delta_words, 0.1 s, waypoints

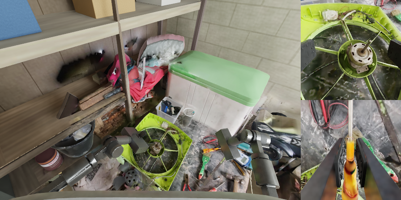R 451 875 484, -2 95 31, 19 31 -93, 13. L -5 810 517, 62 64 46, 60 0 -80, 94. Base. Camera 1023, 1 67 74, 100 -1 0

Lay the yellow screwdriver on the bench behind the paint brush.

R right 1 down 11 away 9 tipnear 1 ccw 1 tipright 1 close 13 L left 1 up 1 away 1 tipaway 0 B500500499
